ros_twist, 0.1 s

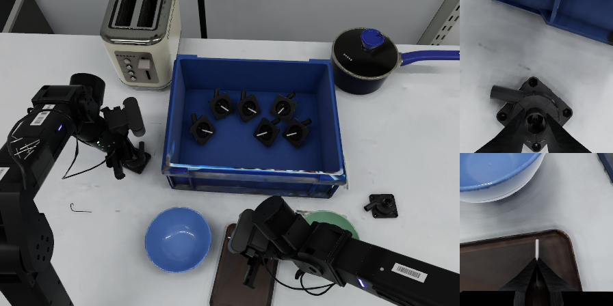R 214 13 14, 20 54 -82, 94 -35 0, 1. L 396 261 41, 9 -31 -95, -95 -32 1, 17. Camera 41 32 776, 44 1 -90, 3 -100 0

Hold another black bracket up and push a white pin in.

right_twist: {linear: {x: -0.020, y: 0.015, z: 0.050}, angular: {x: 0.14, y: -0.06, z: -0.01}}
right_gripper: {position: 0.000}
left_twist: {linear: {x: -0.005, y: -0.008, z: 0.142}, angular: {x: -0.44, y: -0.12, z: -0.07}}
left_gripper: {position: 0.000}
